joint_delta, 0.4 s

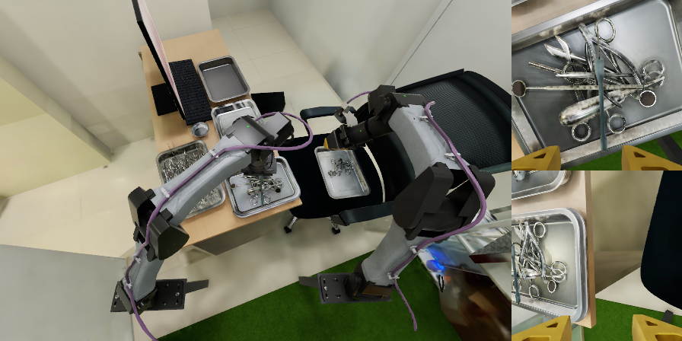R joints -8 116 104 -72 -35 -18, 419 -271 166, 16 55 -82, 25 -82 -51, 29. L joints -48 130 132 -81 -8 -44, 339 -29 162, 22 -4 -97, -5 -100 3, 29. Camera 48 -9 736, 45 -2 -89, -3 -100 0

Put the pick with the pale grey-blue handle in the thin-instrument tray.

R500500500500500500499 L513479423577510492499
